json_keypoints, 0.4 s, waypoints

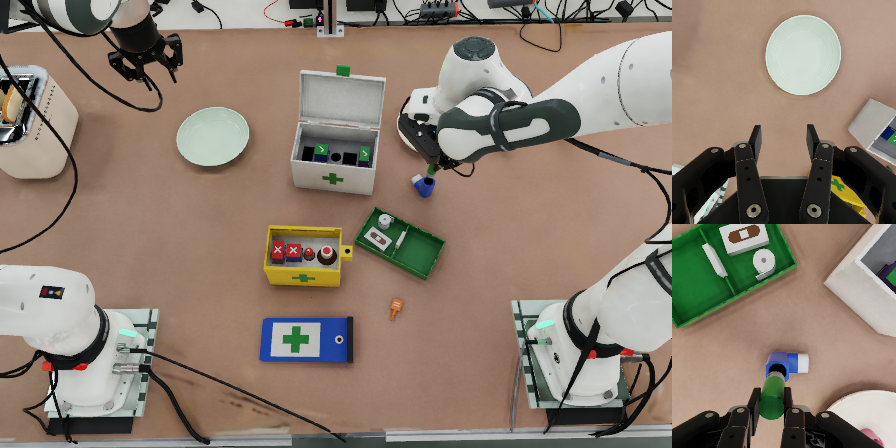R 377 -241 144, 0 1 -100, 86 52 0, 24. L 471 357 333, 4 -1 -100, 35 -94 2, 49. Camera -231 7 1070, 44 -1 -90, -3 -100 0
{"right": {"points": [377.4, -241.7, 264.1, 358.7, -252.2, 144.1, 396.0, -229.6, 144.2]}, "left": {"points": [466.9, 357.4, 453.2, 483.3, 324.2, 333.9, 458.9, 389.3, 332.7]}}

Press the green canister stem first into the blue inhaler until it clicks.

{"right": {"points": [378.2, -241.1, 262.5, 369.4, -245.9, 142.5, 386.8, -235.3, 142.5]}, "left": {"points": [467.8, 355.2, 449.5, 479.5, 322.2, 329.5, 456.5, 387.8, 329.4]}}
